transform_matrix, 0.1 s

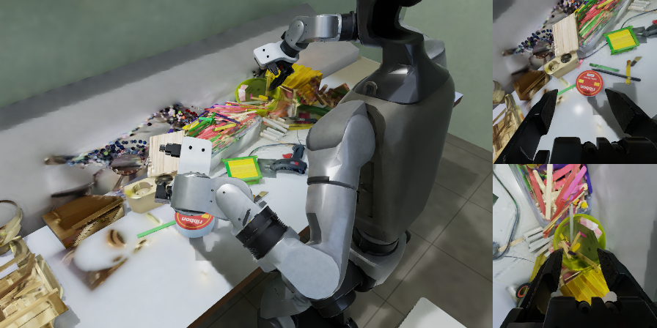R 383 -111 143, 46 22 -86, 88 -19 43, 49. L 191 287 144, 65 -29 -70, -61 -75 -26, 70. Camera -208 511 608, 55 -51 -67, -68 -73 0
right matrix: 0.069 0.885 0.461 0.383 0.958 -0.188 0.217 -0.111 0.278 0.427 -0.861 0.143; gripper: 0.049
left matrix: 0.452 -0.607 0.654 0.191 -0.592 -0.752 -0.289 0.287 0.667 -0.257 -0.699 0.144; gripper: 0.070

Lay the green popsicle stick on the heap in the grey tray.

right matrix: 0.069 0.884 0.462 0.383 0.958 -0.188 0.216 -0.111 0.278 0.428 -0.860 0.144; gripper: 0.050
left matrix: 0.481 -0.671 0.565 0.198 -0.709 -0.677 -0.199 0.293 0.515 -0.305 -0.801 0.132
